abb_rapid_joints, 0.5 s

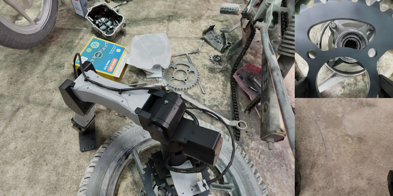R joints -14 76 99 -83 -6 -11, 273 -449 309, 49 -2 -87, -3 -100 1, 98. L joints -44 112 123 -83 13 38, 280 82 236, 6 -37 -93, -99 -11 -2, 79. Camera 184 6 779, 12 53 -84, 97 -24 -1
T_ROB_R: MoveAbsJ [-13.8,75.9,98.8,-83.5,-5.7,-11.0], vmax, fine, tool0;
T_ROB_R: g_MoveTo 98.2;
T_ROB_L: MoveAbsJ [-43.8,112.0,123.0,-82.9,12.7,38.1], vmax, fine, tool0;
T_ROB_L: g_MoveTo 78.9;

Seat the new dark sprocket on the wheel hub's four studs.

T_ROB_L: MoveAbsJ [-45.2,113.1,125.1,-83.4,16.0,38.7], vmax, fine, tool0;
T_ROB_L: g_MoveTo 37.7;
